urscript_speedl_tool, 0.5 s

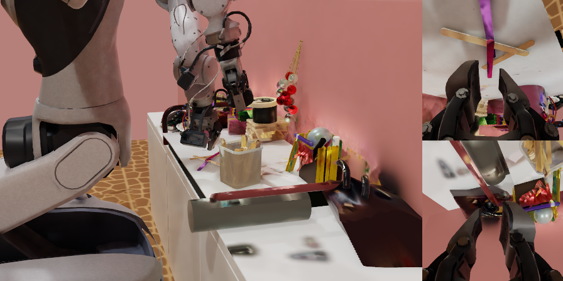R 69 245 1073, 25 97 -3, 12 0 99, 20. L -8 418 1333, 12 95 29, -92 0 39, 20. Camera 466, 0 29 96, 100 0 0

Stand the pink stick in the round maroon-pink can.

speedl(in_tool([0.000, 0.000, 0.000, 0.00, 0.00, 0.00]), a=5) # right
rq_move(212) # right
speedl(in_tool([0.011, -0.003, 0.001, 0.03, 0.10, 0.06]), a=5) # left
rq_move(212) # left
